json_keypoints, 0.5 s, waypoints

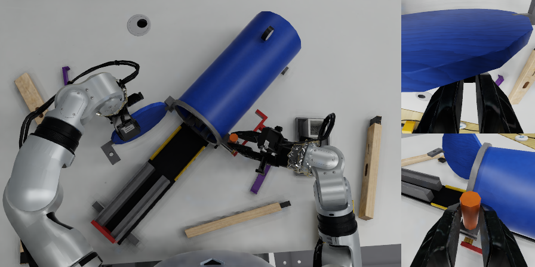R 271 -61 135, 36 87 -33, 92 -39 -4, 17. L 343 173 119, 10 9 -99, -51 86 2, 10. Camera 123 12 839, 23 -1 -97, -4 -100 0
{"right": {"points": [228.1, -165.9, 174.4, 254.3, -54.0, 135.3, 288.0, -68.3, 133.9]}, "left": {"points": [331.0, 163.0, 238.4, 335.0, 186.5, 119.8, 350.6, 160.3, 119.0]}}

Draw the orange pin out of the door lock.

{"right": {"points": [228.1, -166.0, 174.4, 261.7, -57.2, 135.0, 280.6, -65.3, 134.2]}, "left": {"points": [331.9, 161.3, 237.0, 341.6, 183.3, 118.9, 352.2, 162.2, 118.2]}}
